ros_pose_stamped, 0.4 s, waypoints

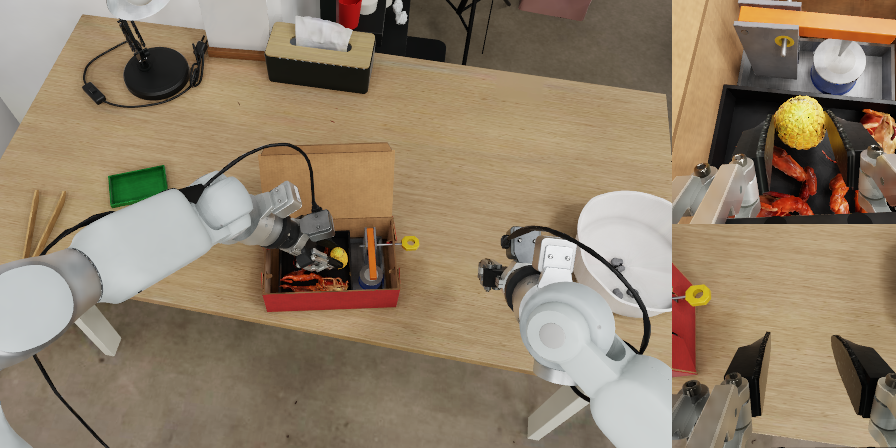R 603 -238 195, 59 4 -81, 8 -100 0, 43. L 643 28 58, 20 -54 -82, -93 -36 1, 33. Camera 170 -43 1049, 48 7 -88, 15 -99 0
right_pose: {position: {x: 0.6026, y: -0.2378, z: 0.1947}, orientation: {x: -0.950, y: -0.037, z: -0.310, w: 0.010}}
right_gripper: {position: 0.0425}
left_pose: {position: {x: 0.6432, y: 0.0280, z: 0.0576}, orientation: {x: 0.787, y: -0.540, z: 0.245, w: 0.173}}
left_gripper: {position: 0.0332}

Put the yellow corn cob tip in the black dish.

right_pose: {position: {x: 0.5960, y: -0.2877, z: 0.2076}, orientation: {x: -0.948, y: -0.030, z: -0.316, w: 0.007}}
right_gripper: {position: 0.0438}
left_pose: {position: {x: 0.6446, y: 0.0296, z: 0.0552}, orientation: {x: 0.787, y: -0.539, z: 0.246, w: 0.172}}
left_gripper: {position: 0.0000}
